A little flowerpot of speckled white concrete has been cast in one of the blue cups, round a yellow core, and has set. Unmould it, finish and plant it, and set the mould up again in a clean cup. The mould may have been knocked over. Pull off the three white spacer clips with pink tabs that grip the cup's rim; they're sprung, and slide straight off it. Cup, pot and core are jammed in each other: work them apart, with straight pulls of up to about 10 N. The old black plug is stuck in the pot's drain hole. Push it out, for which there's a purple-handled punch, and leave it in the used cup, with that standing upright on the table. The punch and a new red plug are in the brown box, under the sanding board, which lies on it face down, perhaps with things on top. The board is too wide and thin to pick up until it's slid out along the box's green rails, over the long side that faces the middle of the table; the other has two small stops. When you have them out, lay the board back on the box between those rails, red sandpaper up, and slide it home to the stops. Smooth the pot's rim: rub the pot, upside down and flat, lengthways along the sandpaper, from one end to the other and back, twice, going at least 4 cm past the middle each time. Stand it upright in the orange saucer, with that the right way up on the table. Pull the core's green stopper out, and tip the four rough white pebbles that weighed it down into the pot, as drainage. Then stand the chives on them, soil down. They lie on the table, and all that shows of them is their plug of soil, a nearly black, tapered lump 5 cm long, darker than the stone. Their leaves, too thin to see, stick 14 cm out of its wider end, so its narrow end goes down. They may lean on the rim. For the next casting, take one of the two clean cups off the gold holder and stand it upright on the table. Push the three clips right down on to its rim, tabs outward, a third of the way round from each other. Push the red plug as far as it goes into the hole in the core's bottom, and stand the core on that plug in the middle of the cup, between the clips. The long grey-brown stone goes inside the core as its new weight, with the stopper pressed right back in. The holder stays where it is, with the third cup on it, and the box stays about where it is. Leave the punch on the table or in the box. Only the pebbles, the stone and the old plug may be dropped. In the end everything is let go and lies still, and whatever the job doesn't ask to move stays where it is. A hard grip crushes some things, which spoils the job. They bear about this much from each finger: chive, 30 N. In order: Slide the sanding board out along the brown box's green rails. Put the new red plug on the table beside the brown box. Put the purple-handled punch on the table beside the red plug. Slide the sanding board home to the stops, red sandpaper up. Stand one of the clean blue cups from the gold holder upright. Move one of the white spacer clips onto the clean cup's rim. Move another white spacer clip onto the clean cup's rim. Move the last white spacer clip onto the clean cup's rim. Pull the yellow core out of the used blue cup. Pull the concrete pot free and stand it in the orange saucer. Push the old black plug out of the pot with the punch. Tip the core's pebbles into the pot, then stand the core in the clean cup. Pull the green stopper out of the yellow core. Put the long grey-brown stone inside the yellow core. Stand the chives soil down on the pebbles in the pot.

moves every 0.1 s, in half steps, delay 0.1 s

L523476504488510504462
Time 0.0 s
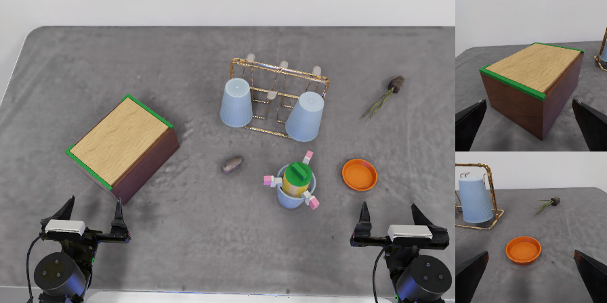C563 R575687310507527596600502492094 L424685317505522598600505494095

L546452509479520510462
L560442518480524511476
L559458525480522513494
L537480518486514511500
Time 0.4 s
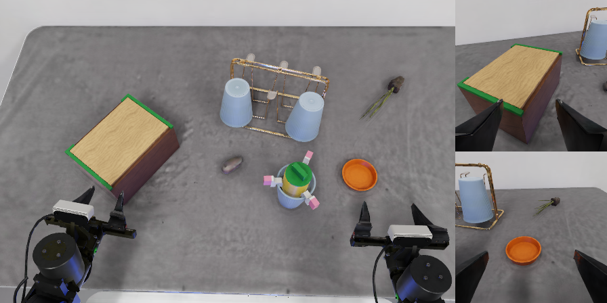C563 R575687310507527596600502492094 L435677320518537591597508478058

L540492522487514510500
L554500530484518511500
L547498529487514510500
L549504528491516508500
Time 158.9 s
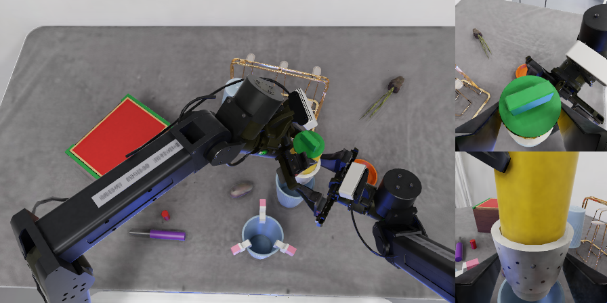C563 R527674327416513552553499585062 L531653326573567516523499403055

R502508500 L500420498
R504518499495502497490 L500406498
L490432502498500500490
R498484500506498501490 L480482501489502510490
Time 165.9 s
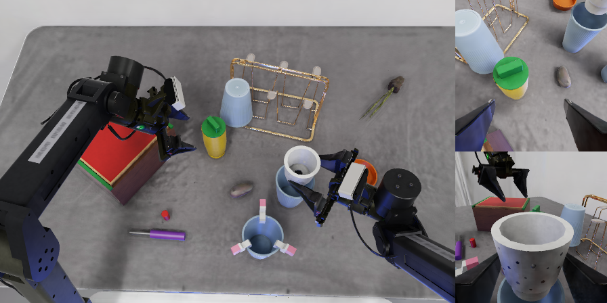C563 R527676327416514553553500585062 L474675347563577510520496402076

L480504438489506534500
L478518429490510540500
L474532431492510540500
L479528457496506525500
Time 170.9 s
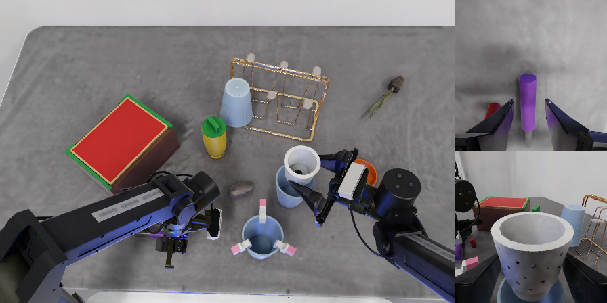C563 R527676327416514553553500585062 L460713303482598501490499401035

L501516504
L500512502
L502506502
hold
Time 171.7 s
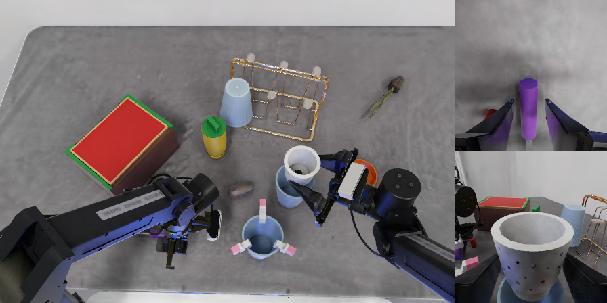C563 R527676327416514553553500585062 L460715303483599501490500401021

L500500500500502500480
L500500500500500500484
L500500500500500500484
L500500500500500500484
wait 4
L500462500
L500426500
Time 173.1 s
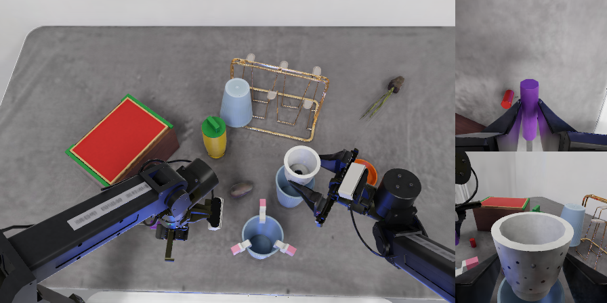C563 R527676327416514553553500585062 L464699305491600504492504400017

L557442513504482461490
L559438516503484459490
L562430520505486457490
L562426518505486455490
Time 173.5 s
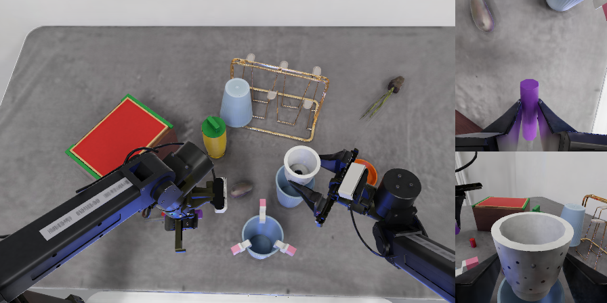C563 R527676327416514553553500585062 L475686308517598508505507400017

L561418516503488455490
L559412516503488455490
L559404516502490453490
L559400515502492453490
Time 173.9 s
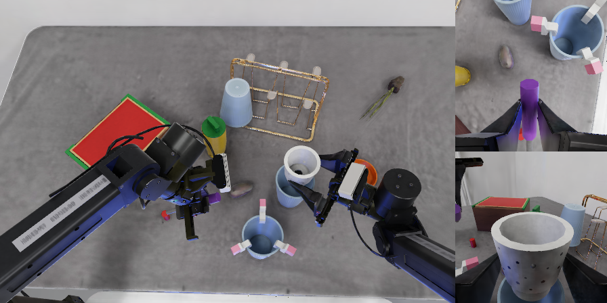C563 R527676327416514553553500585062 L485671311541590512514507401017

L563396516502496453490
L566396517502498451490
L570398521500500451490
L575402524500502453490
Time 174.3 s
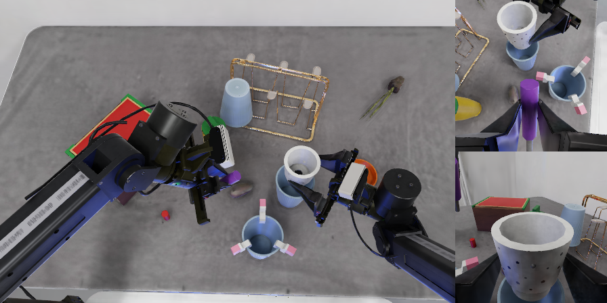C563 R527676327416514553553500585062 L496654315565575514517503402017

L580410527500504453490
L580416529502506453490
L582422529502508451490
L582424529502510451490
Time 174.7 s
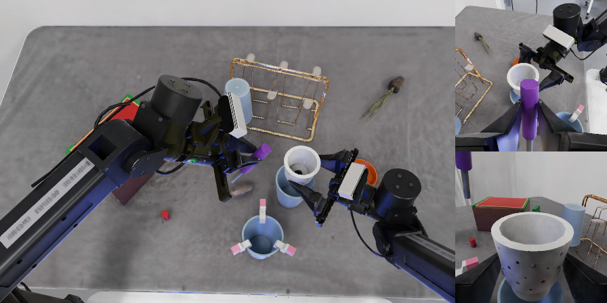C563 R527676327416514553553500585062 L509642319581558512516499401017

L579430525504514453490
L570438521505516457490
L549454512505512469490
L542466507505512471490
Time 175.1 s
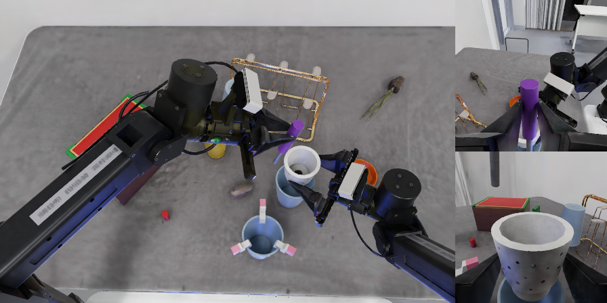C563 R527676327416514553553500585062 L523633325594534506507497400017

L543476505505514471490
L539484504506514473490
L523496502503508483490
L510500498502504489490
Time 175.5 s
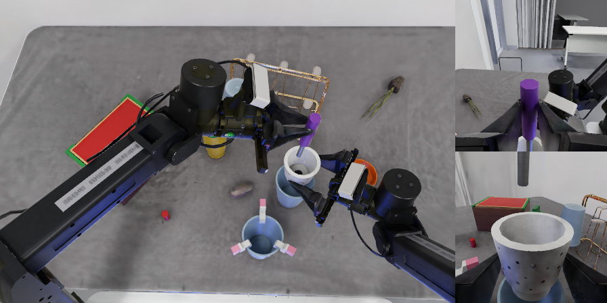C563 R527676327416514553553500585062 L529632326598522501501498400017

L506504499503502493490
L504506499
L504504499503502495490
L504506497
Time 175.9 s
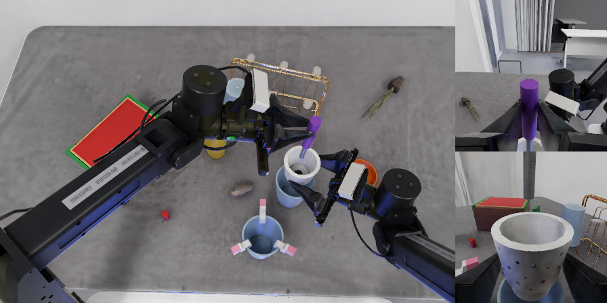C563 R527676327416514553553500585062 L529635326598520500500499400017

L506506499501504496490
L506502499
L504496499
L502492500
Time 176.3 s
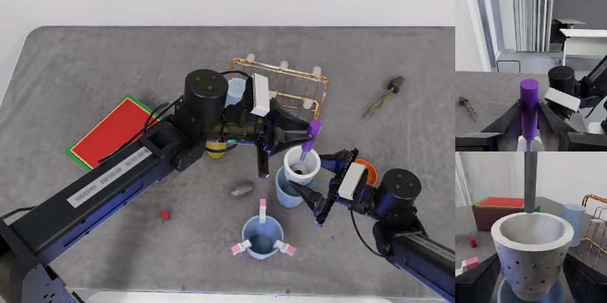C563 R527676327416514553553500585062 L530637326598520499499498400017

L502492500
L502492500
L502492500
L502494500
hold
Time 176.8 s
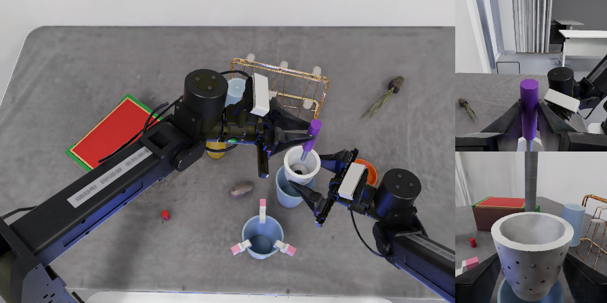C563 R527676327416514553553500585062 L530637326598519499499499400017

hold
hold
L500514502500500498490
L499530506499500496490
L499542504
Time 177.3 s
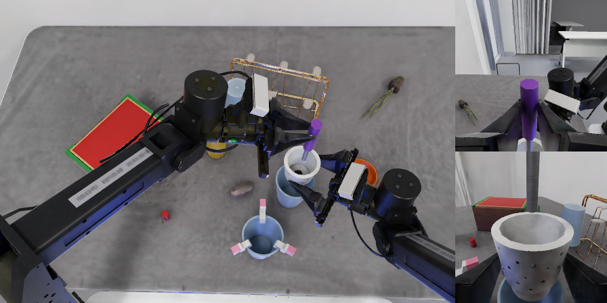C563 R527676327416514553553500585062 L530638326598517498498499400017

L499540504
L500530500
L500518500
L500516500
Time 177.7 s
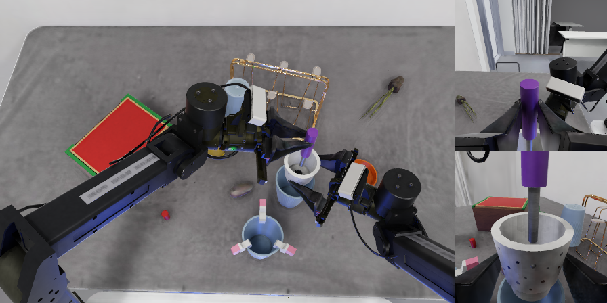C563 R527676327416514553553500585062 L530645326599517498499499400017

L500516500
L500520500
L498520500
L498520500
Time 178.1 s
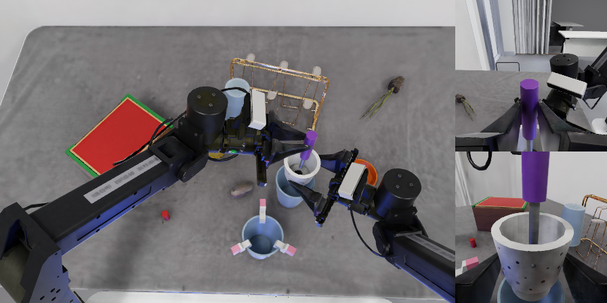C563 R527676327416514553553500585062 L530647326599516498499499400018

L500518500
L500514502
L498508502
L498506500
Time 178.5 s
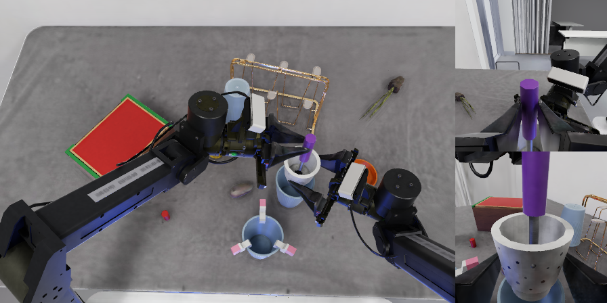C563 R527676327416514553553500585062 L530650326599516498499499400018

L498504500
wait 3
L498514500498498500490
L498526498496498501490
L500528500
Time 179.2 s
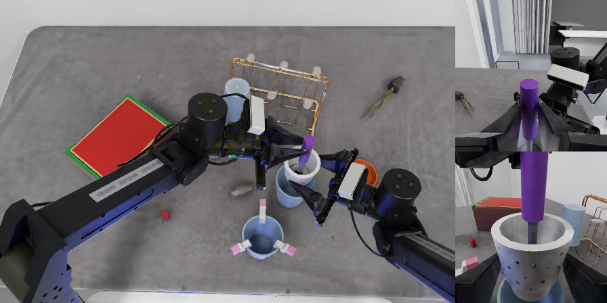C563 R527676327416514553553500585062 L530652326599517498499498400018

L500524502
L501522504
L500522502
L500524502
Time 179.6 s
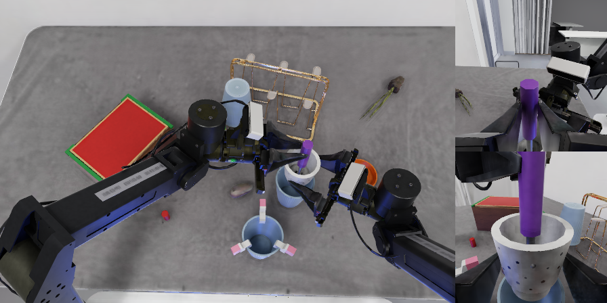C563 R528677327417515553554501584062 L530655326599515498499498400018

R500496498 L500526502
R500494498 L499530504
R498494498 L498534502495498505490
R500496498 L498534502495498505490
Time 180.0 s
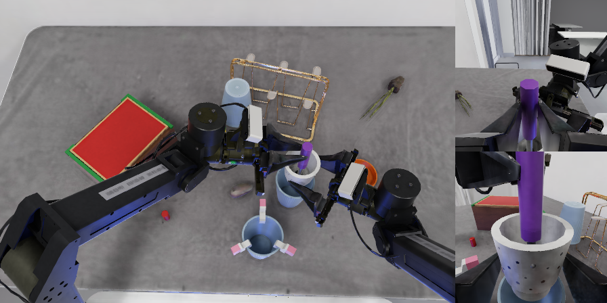C563 R528677327416515553553501585062 L530657326599514498498499400018

R500496500 L498526502497498505490
R500506500 L501510504
R502508502 L501500504
R502506502 L501500504
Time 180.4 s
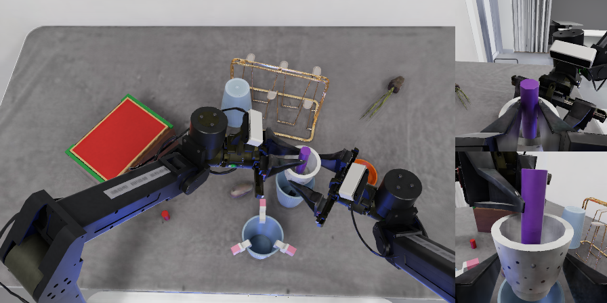C563 R527675327416513553553499585062 L530661326599516498498497400018

R500506500 L501500504
R500504502 L501502504
hold
hold
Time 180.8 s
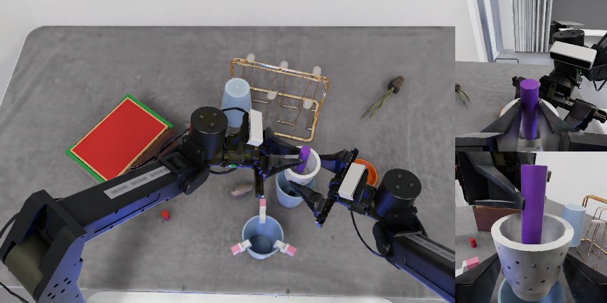C563 R527676327416514553553500585062 L530661326599517498499497400018

hold
hold
L500462500
L500422500
L498398498
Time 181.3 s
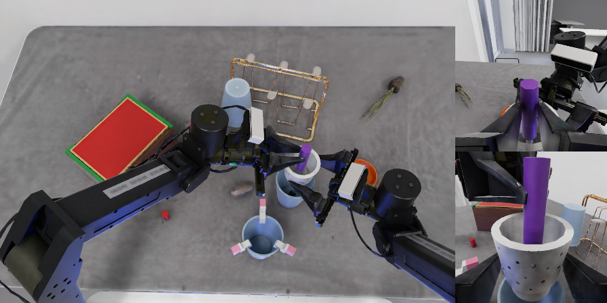C563 R527676327416514553553500585062 L530655327599517499499497400018

L495396497
L493408495495500505490
L489412496493498507490
L466452489493490521490
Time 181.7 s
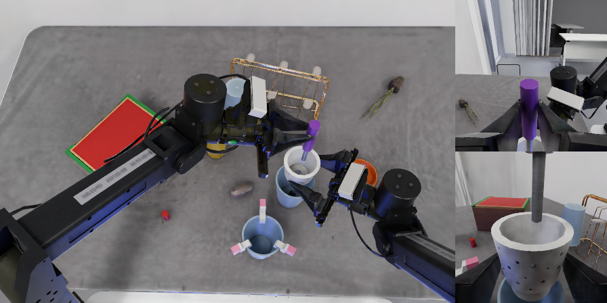C563 R527676327416514553553500585062 L530637327599516499499498400018

L447494485493482534490
L434530481493482542490
L432544479493484542490
L450534482495490529490
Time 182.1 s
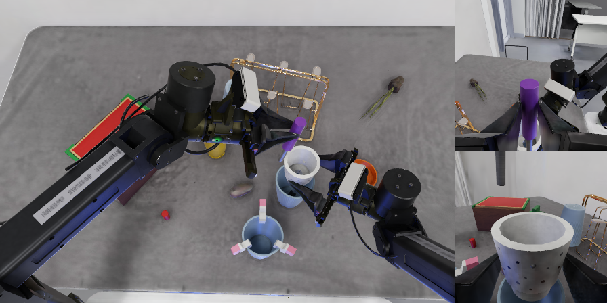C563 R527676327416514553553500585062 L519636324592538509511496401018

L452534482498492527490
L446540479499492529490
L445540477499494529490
L445544477499496529490
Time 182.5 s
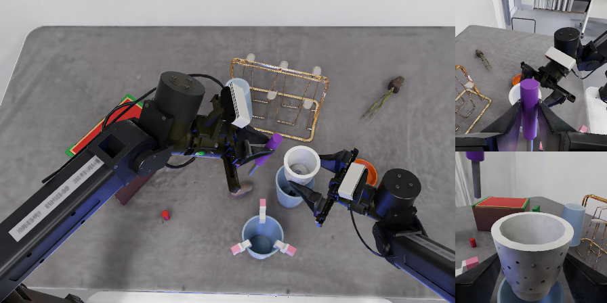C563 R527676327416514553553500585062 L510642321583554513517498401018

L443550475499496531490
L443550475497496531490
L447552476499498529490
L448558478499500531490
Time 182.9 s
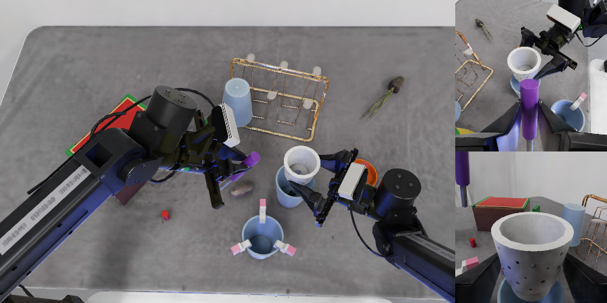C563 R527676327416514553553500585062 L501650317573567515519500402018

L450558480499500531490
L452560480499500531490
L454562481499502531490
L459562483497504529490
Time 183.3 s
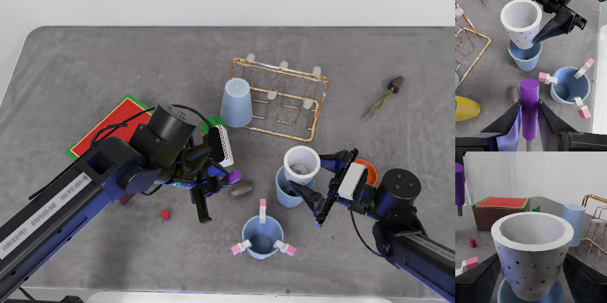C563 R527676327416514553553500585062 L492663314556581515519504402018

L459562483497504529490
L459566483497506531490
L463560484497506529490
L461560482497508531490
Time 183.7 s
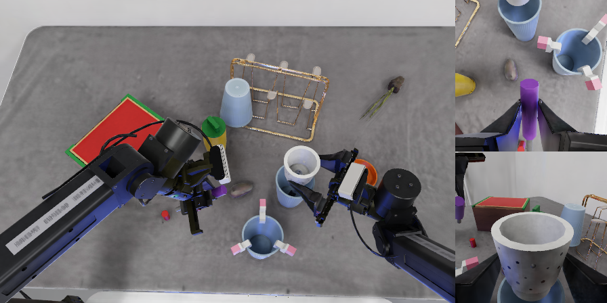C563 R527676327416514553553500585062 L485674313543590513516506401018

L456562481495508533490
L461552482495508529490
L456550481495510531490
L452554478495512533490
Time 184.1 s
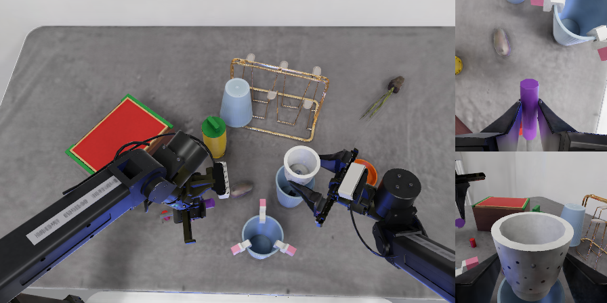C563 R527676327416514553553500585062 L478685310524597510509508401018

L458544481494508527490
L456540479493510530490
L447544476494514536490
L456536477492510528490
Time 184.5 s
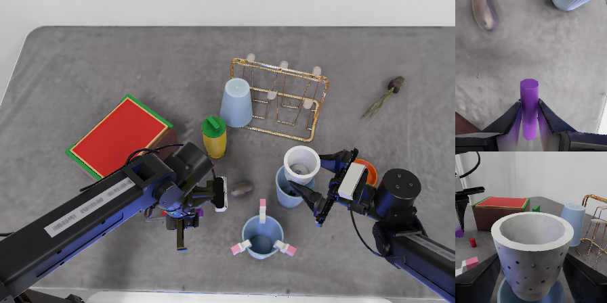C563 R527676327416514553553500585062 L470694308505600507501507400018

L454534477492512528490
L449540476491514532490
L456534479492512528490
L471534485495508517490
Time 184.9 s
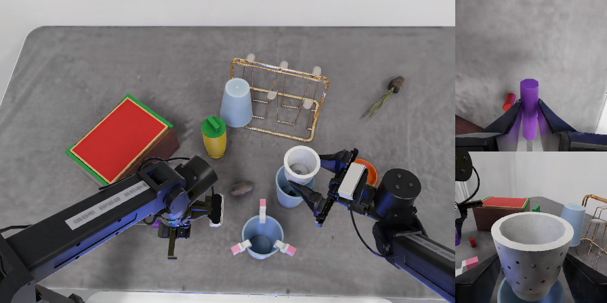C563 R527676327416514553553500585062 L464701305491599503494503400018

L482538489495504509490
L484542488495504509490
L488532492497502507490
L491518493
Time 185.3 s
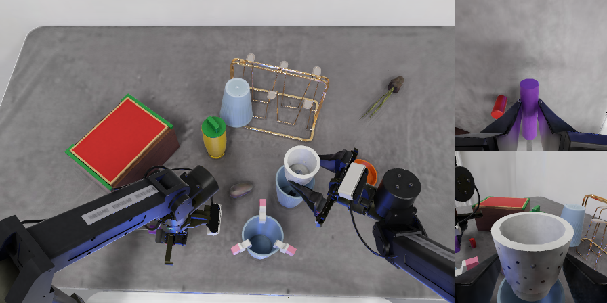C563 R527676327416514553553500585062 L461708304485599502491501400018

L492516491
L492516491
L492516491
L495514493
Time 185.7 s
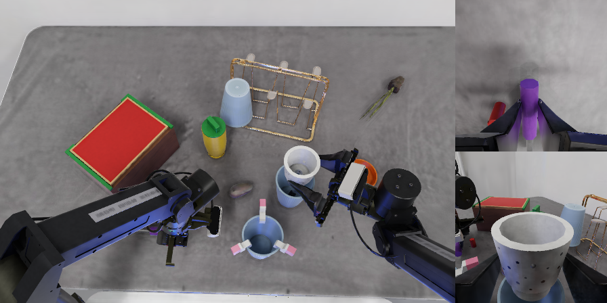C563 R527676327416514553553500585062 L461712304484599503490501400018

L493516493
L492516491
L492512491
L492506491
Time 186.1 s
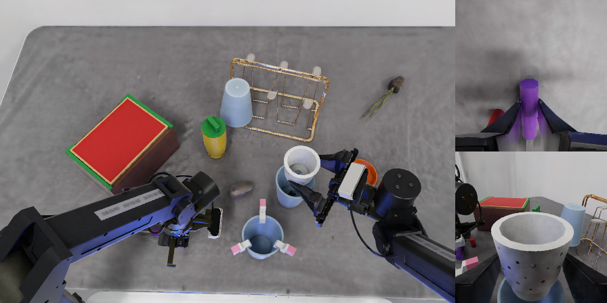C563 R527676327416514553553500585062 L461714304484599503490501400018

L492502491
L492502489
L492502489
L492502489
L492502491
L495502493
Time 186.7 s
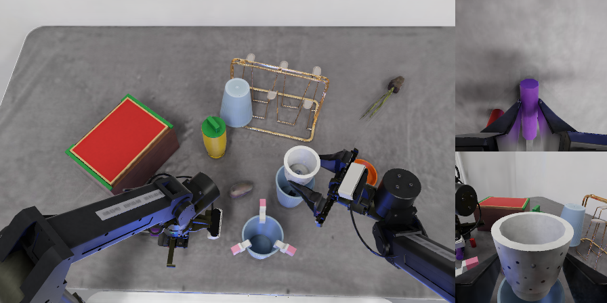C563 R527676327416514553553500585062 L460715304483599503490501401018

L495502495
L497500494
L497500494
L497500494
L499500496
L499500496
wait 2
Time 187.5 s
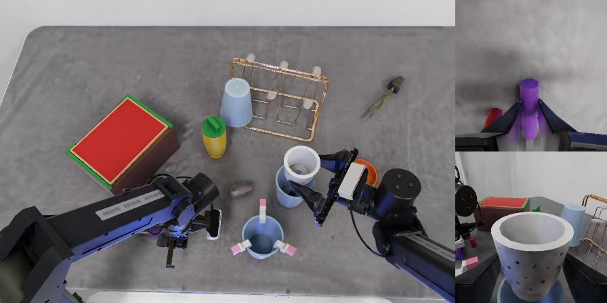C563 R527676327416514553553500585062 L460715304483598502490501400018

hold
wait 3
R480488515487502510490 L500500500500500500518
R461478531473506521490 L500500500500500500518
R447470537466508526490 L500500502502500500514
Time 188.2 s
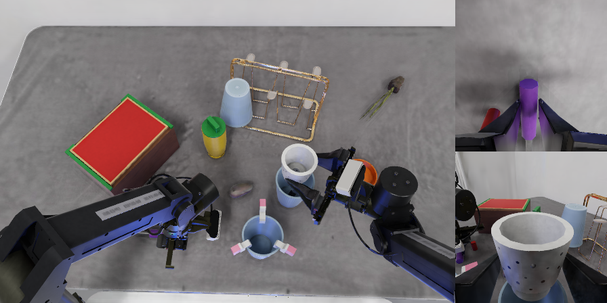C563 R524674329416514552554509584062 L459715302482598500490498400032

R445470537466508528490 L504498510
R444472532466506526490 L510468509
R444474528468506526490 L513438506
R461482519477506518490 L509444503
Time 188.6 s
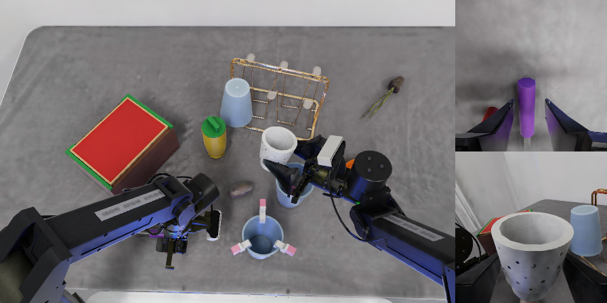C563 R514670335416512553553532578062 L461712303483599501490499400034

R462486514477504518490 L500442500502500502500
R454480514477504520490 L498432500504500501500
R453482512479502520490 L500432502508502501500
R453480508479502520490 L487436504516502501500
